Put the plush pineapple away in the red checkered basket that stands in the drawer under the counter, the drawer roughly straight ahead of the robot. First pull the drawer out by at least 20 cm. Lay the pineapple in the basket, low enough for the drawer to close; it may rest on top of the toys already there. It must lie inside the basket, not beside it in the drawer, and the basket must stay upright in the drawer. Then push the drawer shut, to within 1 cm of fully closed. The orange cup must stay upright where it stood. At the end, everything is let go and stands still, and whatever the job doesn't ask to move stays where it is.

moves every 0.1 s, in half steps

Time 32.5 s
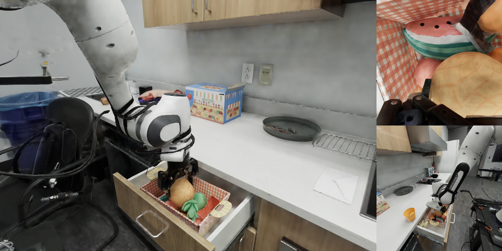C521 R493625400501600501581499559089e442476337

R493332490
R487364482497504503500
R483412477495506504500
R477460473495506502500
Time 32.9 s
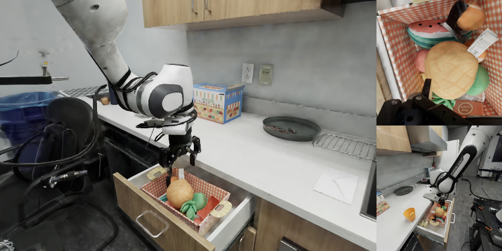C521 R495605402501600503580498560089e437466328

R476492471493506503500
R479502472493504503500
R481500478495504502500
R486494484
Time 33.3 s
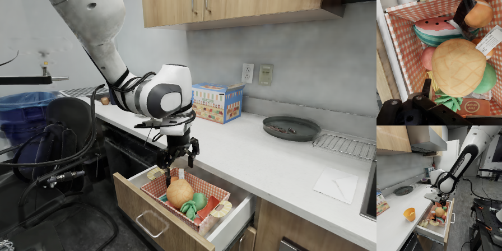C521 R493606399500600501581500559089e436466327

R489490490
R493488494
R498490496
R501494497
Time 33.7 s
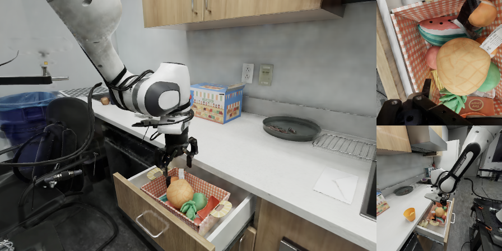C521 R492604399500600500581500558089e435465326

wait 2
R501504502
R501504502
R502504504
R502504504
R502504504
R502504504
R502504504
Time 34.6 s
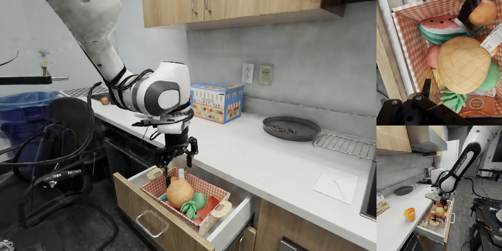C521 R492604398500600500582500558089e435464326

R485504487499484498460
R471504469499468498460
R456502454501454497460
R448496447503446497460
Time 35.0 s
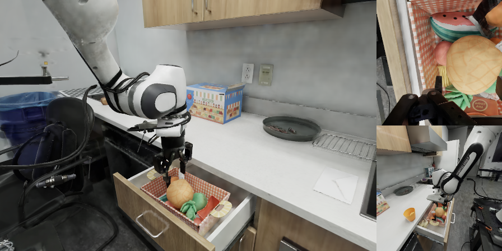C521 R488606394500600497572502569061e434463325

R445490441505444496460
R444486437506442495460
R444486437506442495460
R445486435506442495463
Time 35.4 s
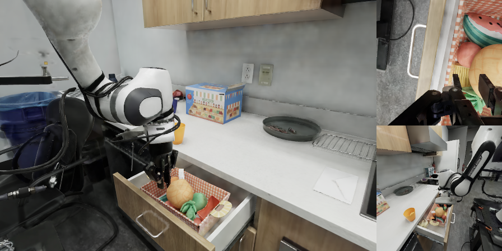C521 R480607386502600498550501586023e431459319

R446486437505442496472
R446486437505442496482
R448484438506442495491
R449484439506442495500
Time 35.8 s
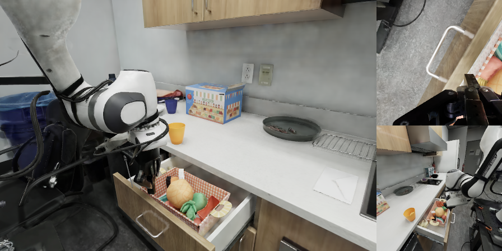C521 R472607377504600498524501597000e427456313

R452488441506442495500
R452492442506442495500
R457500447506442495500
R461508452506442495500
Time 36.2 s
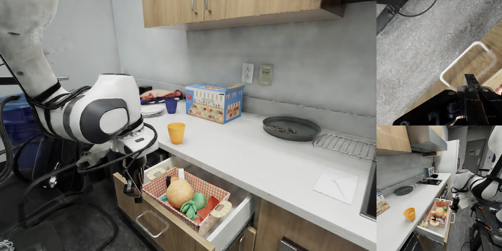C521 R465608369505600500496500600000e424454307

R469520459506442495500
R474532466506442495500
R482548475505442496500
R490566483505442496500
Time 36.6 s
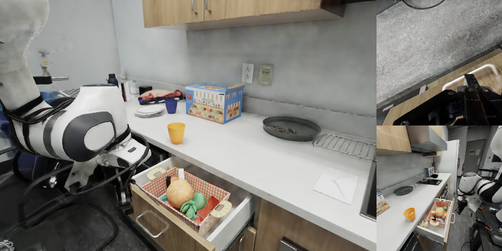C521 R459613364506600503467499594000e425454308

R499584492505444496500
R508600499503448497500
R511586504501460497500
R513590510501460497500
